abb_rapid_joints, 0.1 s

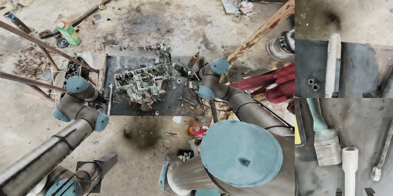R joints 69 -65 108 -147 -85 -19, 642 -380 59, 26 0 -97, 1 100 0, 29. L joints 67 -83 127 -134 -90 -27, 450 260 57, 0 0 -100, -8 100 0, 32. Camera 256 -36 792, 31 -1 -95, 2 -100 2
T_ROB_R: MoveAbsJ [69.5,-65.1,108.2,-147.4,-85.1,-19.4], vmax, fine, tool0;
T_ROB_R: g_MoveTo 29.0;
T_ROB_L: MoveAbsJ [67.2,-82.9,127.3,-134.4,-90.3,-27.1], vmax, fine, tool0;
T_ROB_L: g_MoveTo 32.1;

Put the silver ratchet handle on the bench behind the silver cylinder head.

T_ROB_R: MoveAbsJ [69.4,-65.1,108.2,-147.4,-85.1,-19.4], vmax, fine, tool0;
T_ROB_R: g_MoveTo 29.4;
T_ROB_L: MoveAbsJ [66.8,-83.1,127.7,-134.7,-90.3,-27.3], vmax, fine, tool0;
T_ROB_L: g_MoveTo 32.4;
